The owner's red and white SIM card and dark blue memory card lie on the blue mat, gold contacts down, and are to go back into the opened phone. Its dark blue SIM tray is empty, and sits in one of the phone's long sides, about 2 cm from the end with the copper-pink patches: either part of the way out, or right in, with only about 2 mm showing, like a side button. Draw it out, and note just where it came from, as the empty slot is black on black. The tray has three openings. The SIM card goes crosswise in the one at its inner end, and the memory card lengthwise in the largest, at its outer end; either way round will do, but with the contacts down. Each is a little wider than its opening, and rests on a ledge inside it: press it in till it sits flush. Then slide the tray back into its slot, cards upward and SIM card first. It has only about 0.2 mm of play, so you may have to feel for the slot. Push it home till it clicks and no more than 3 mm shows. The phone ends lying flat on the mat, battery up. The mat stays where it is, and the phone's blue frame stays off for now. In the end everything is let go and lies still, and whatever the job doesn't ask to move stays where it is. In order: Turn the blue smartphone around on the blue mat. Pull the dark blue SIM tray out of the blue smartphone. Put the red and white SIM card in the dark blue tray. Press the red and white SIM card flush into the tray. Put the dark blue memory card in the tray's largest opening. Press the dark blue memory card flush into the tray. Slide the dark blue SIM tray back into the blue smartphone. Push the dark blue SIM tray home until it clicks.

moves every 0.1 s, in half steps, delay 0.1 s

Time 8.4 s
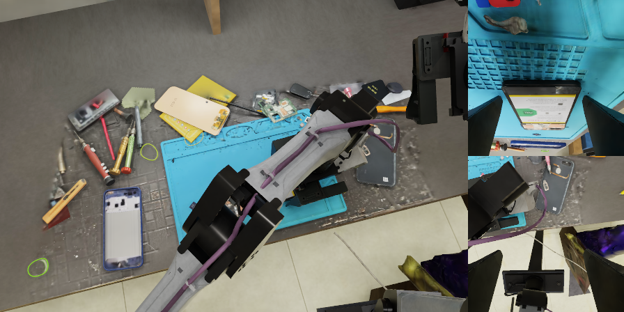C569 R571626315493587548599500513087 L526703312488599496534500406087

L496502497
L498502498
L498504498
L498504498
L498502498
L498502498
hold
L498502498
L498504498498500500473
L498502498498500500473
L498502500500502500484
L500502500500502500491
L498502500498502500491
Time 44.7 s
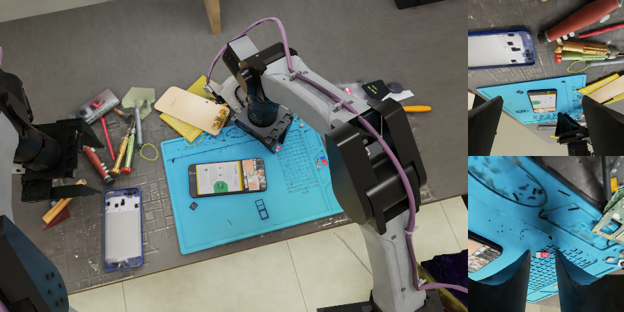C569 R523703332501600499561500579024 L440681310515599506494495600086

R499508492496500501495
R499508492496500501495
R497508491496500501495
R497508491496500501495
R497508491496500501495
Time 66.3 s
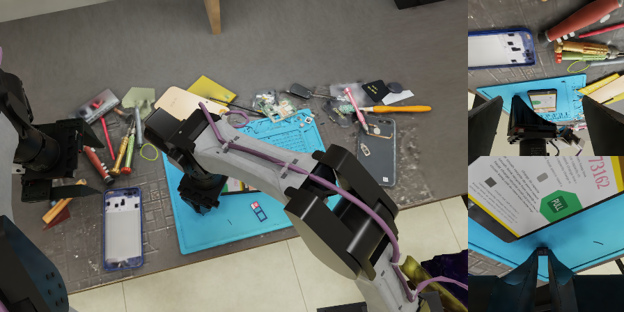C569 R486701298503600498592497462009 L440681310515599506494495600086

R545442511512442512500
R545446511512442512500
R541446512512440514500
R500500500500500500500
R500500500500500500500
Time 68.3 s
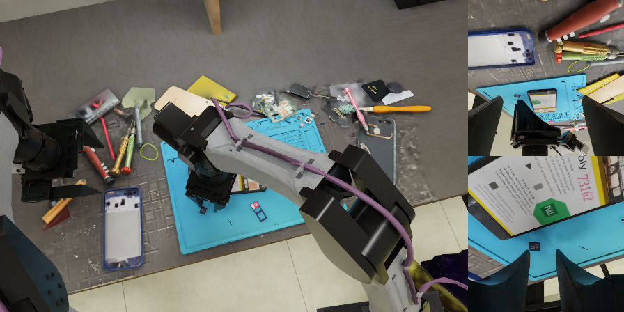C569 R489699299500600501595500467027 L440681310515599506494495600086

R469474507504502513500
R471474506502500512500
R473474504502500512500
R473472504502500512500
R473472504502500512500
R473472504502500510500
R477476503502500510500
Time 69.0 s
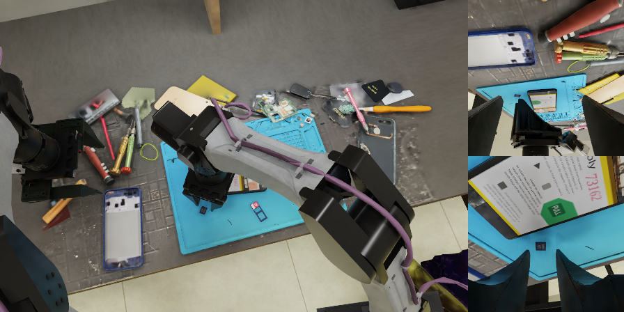C569 R487699300498600502594502467027 L440681310515599506494495600086

R486482502503500507500
R494486501
R498488502
R497488504
R498488502
R498488502
R498488502
R500490502
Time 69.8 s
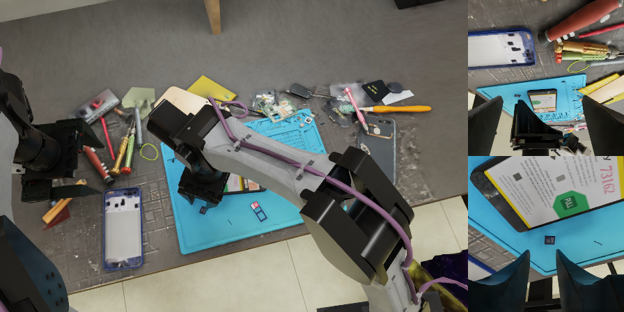C569 R485697300495600502594505467027 L440681310515599506494495600086

R500494502
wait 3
R502508500498500498500
R504514499
R504518499497500495500
R507524497495500493500
R509530495493500491500
R509534495493500491500
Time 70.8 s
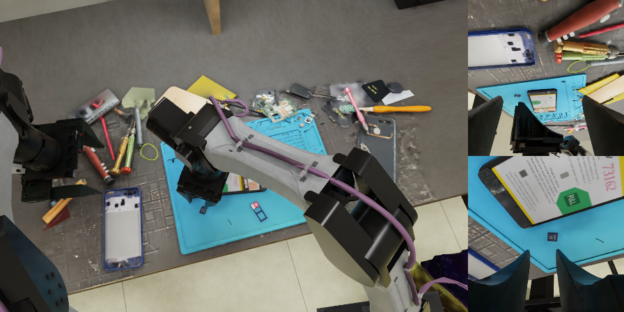C569 R484696300494600504594507467027 L440681310515599506494495600086

R511534494493500491500
R511536494493500491500
R513536492493500491500
R513536492493500491500
R513536492494500489500
R513536492494500489500
R511532494493500491500
R509520495495500493500
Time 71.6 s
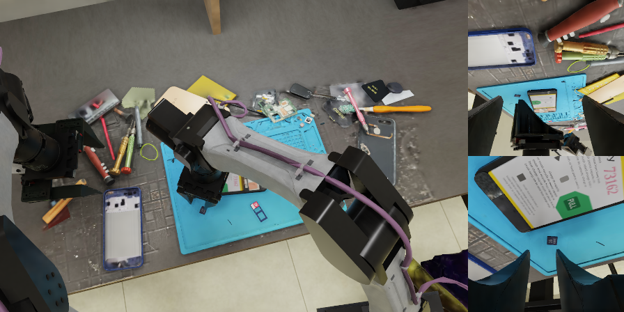C569 R484698300496600502594505467027 L440681310515599506494495600086

R507510497
R504504499
R504502501
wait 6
R502506500
R504510499498500498500
R507514497
R507518497497500495500
R507516497497500495500
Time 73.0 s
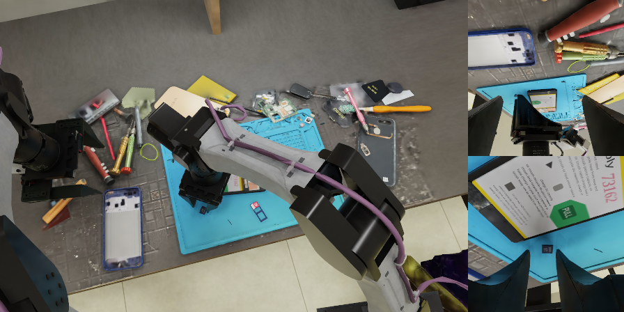C569 R485701299499600500594501467027 L440681310515599506494495600086

R507516497497500495500
R504510499
R502506498
R502506498
R502506498
R504506501
R504506501
R502506498
R502506498
R502506498
R502506498
R502506498
R502506498
R502506498
R502506498498500498495
R502506498498500498495
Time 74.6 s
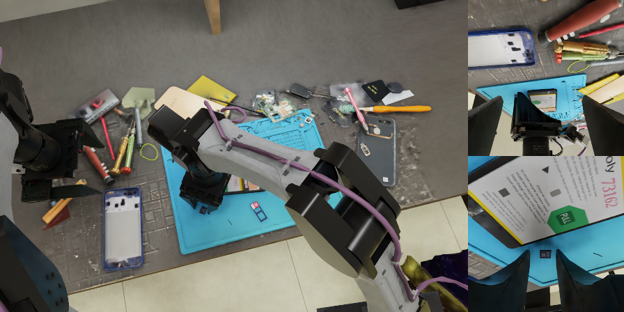C569 R486703299500600499594500467027 L440681310515599506494495600086

R502506500500500498495
R502506498500500498495
R504506499500500498495
R504506499498500498495
R504506499498500498495
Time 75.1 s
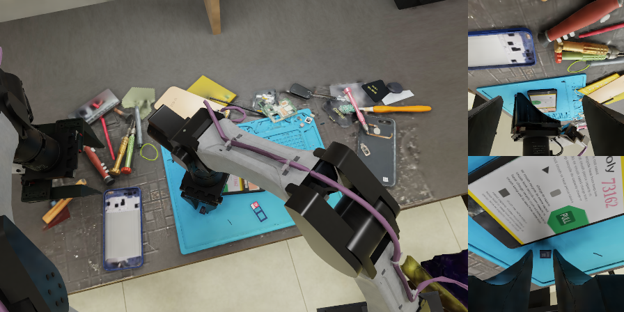C569 R486703299500600499594500467021 L440681310515599506494495600086

R504506499500500498495
R504504499500500498495
R504504499500500498495
R504504499500500498495
R504506499500500498495
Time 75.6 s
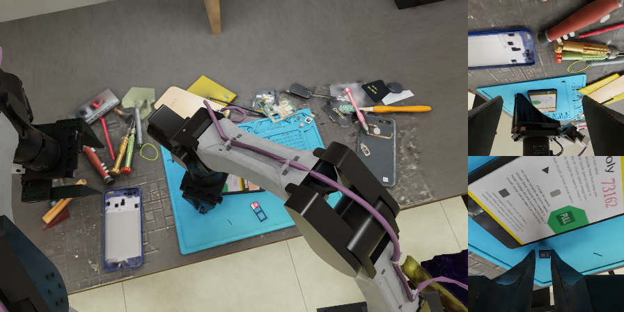C569 R486703299500600499594499467015 L440681310515599506494495600086

R504506499500500498495
R504506499500500498495
R504504499500500498495
R504506499
R504506499
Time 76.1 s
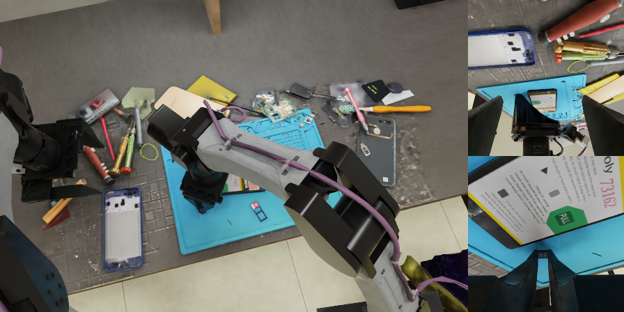C569 R486703299501600499594499467010 L440681310515599506494495600086

R504506499
R504504499
R502498500500500500500
R500490500502500502500
R495480503503500505500
R493470505507500507500
R491458507508500511500
R489448508510500514500
R486436510512500516500
R484426512513500518500
R482420511515500521500
R480414513515500523500
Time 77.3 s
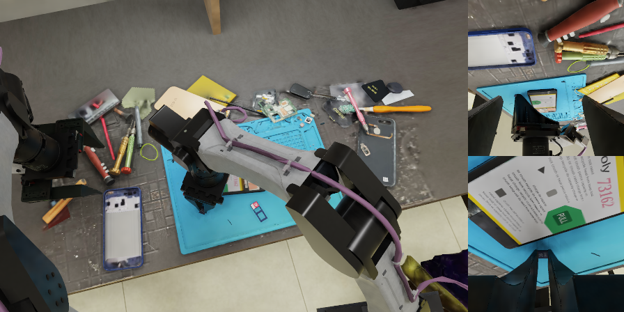C569 R486702299500600499594499467010 L440681310515599506494495600086

R477418515515500523500
R480426513513500520500
R480432511511500518500
R482434511511500518500
R482434511511500518500
R482434511511500518500
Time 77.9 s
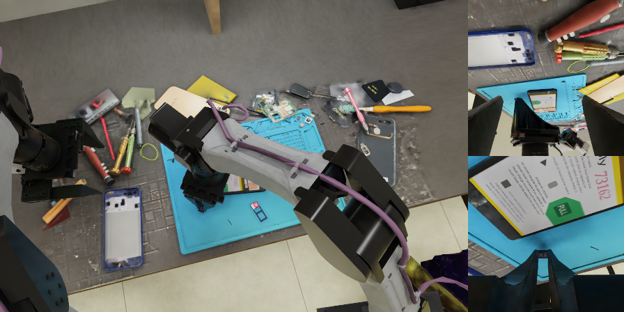C569 R486700299498600501594502467010 L440681310515599506494495600086

R482440509510500516500
R485456508508500513500
R489474504505500509500
R493486503
R496494499
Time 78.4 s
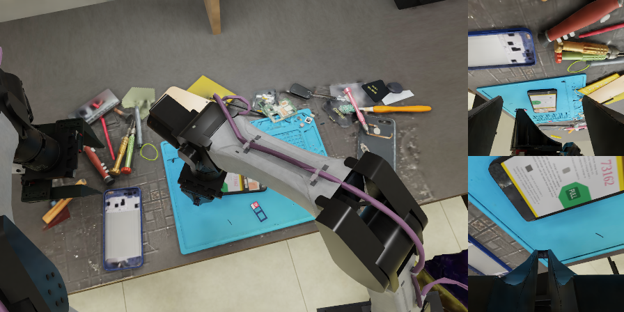C569 R484692301491599506594510467010 L440681310515599506494495600086

R496496499
R496496499
R498496500
R498496500
R498496502
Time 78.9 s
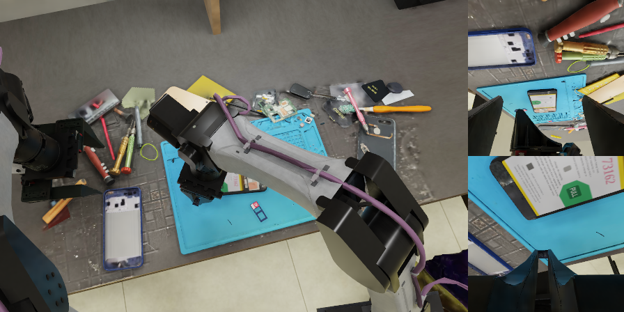C569 R484692301491599506594511467010 L440681310515599506494495600086

hold
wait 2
R510498502500490498500
R520498499502478498500
R535498497503464496500
R549500496503454494500
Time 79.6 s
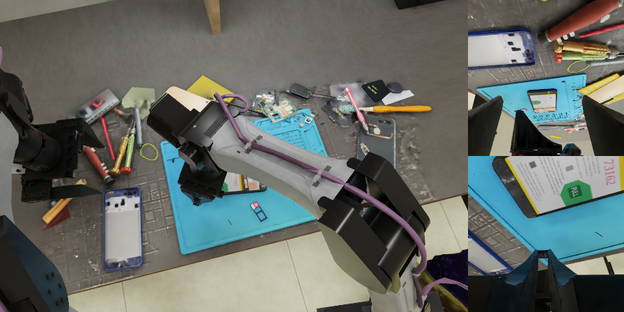C569 R484691300490599506595511473010 L440681310515599506494495600086

R559508495503448492500
R566514494504444490500
R566516494504442488500
R566514494504442488500
R565512496504440488500
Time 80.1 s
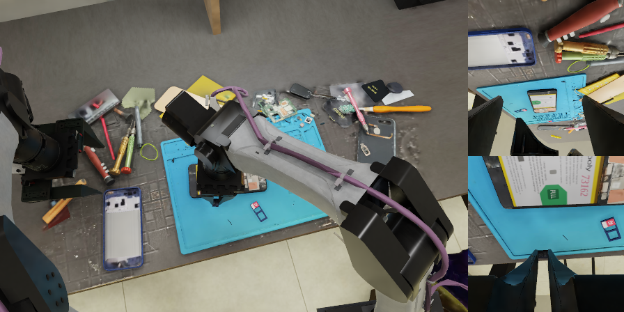C569 R493690299490599507599510504010 L440681310515599506494495600086

R567512496504440488500
R565512496504442490500
R563514496504446490500
R551514496504458490500
R545518497502466490500
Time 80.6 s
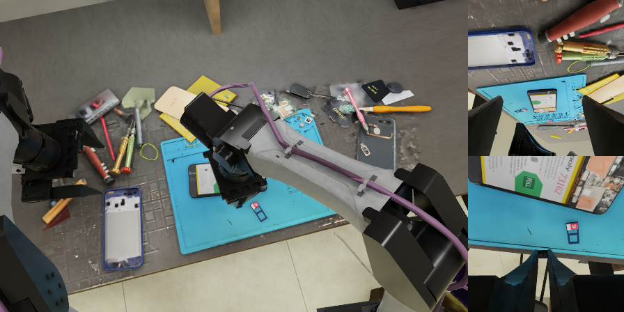C569 R503690298490599506593507537010 L440681310515599506494495600086

R541520496501472492500
R541520496501478492500
R539518496499480492500
R531516499499486492500
R527522498499490494500
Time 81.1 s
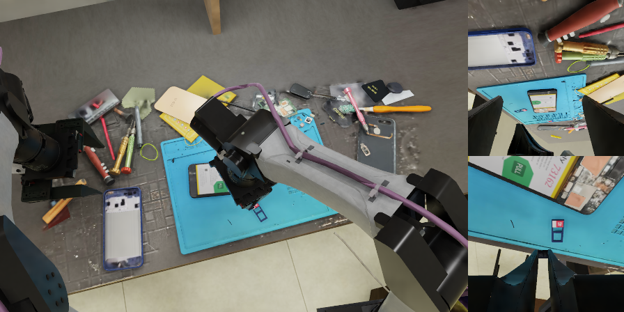C569 R508691298490599506586505551010 L440681310515599506494495600086

R527526496499496494500
R527526494499498494500
R523522493499500494500
R521516497499500494500
R519514497499500494500
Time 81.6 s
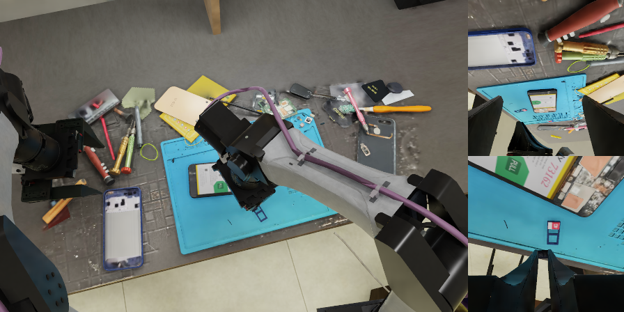C569 R510693297490599507584505554010 L440681310515599506494495600086

R518514499499500494500
R518514499497500493500
R518514499499500494500
R516512499499500494500
R510510498
R504504501
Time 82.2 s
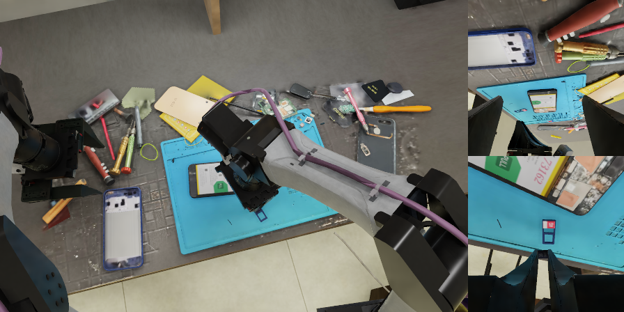C569 R511694297492599506584503554010 L440681310515599506494495600086

R502504500
R502504498
R502504498
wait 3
R502510498496500497500
R505516497495500495500
R505522495493500493500
R505528495491500493500
R505526495491500493500
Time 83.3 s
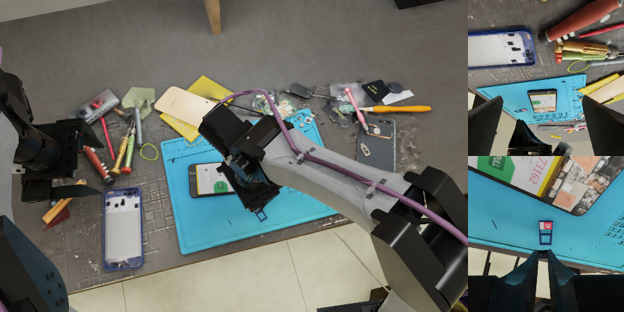C569 R512695297494600505584502554010 L440681310515599506494495600086

R505524495491500493500
R505522495491500495500
R505520497493500495500
R501514496495500495500
R499510496494500497500
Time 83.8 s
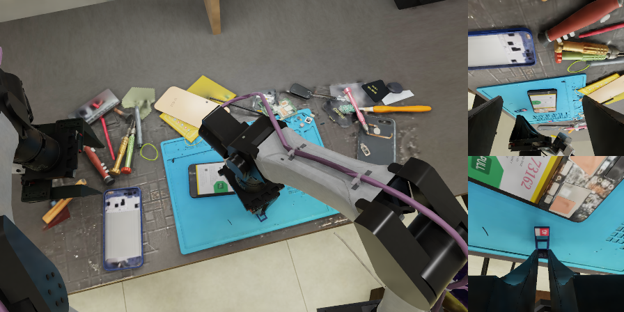C569 R514699297498600502585501553010 L440681310515599506494495600086

R499508496
R498506498
R498506498
R498506498
R496502499
